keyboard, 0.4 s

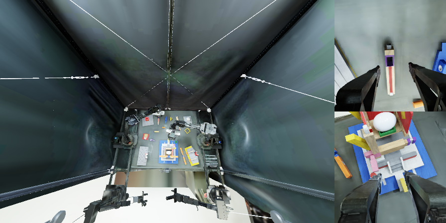R 57 1068 164, -19 70 -69, -96 2 29, 32. L -97 1184 488, 4 100 3, 100 -3 -3, 43. Camera 1234, 1 90 43, 100 -1 0

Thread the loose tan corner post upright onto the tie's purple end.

R> x1 L> a2 f12
